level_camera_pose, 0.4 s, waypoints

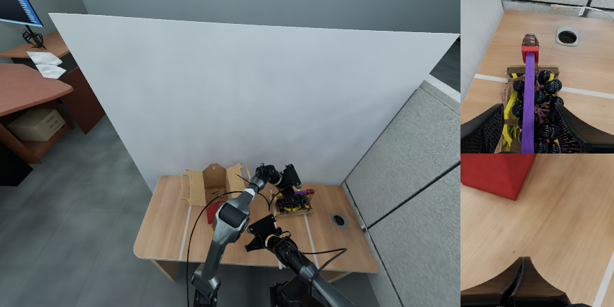R 133 812 300, -27 81 51, 89 0 47, 0. L 315 759 485, 69 72 7, 12 -1 -99, 49. Camera 924, 2 72 69, 100 -3 0
R533703325473581551589500547000 L579690371569572507512499401049

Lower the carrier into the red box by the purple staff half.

L587695373568573507511500401050
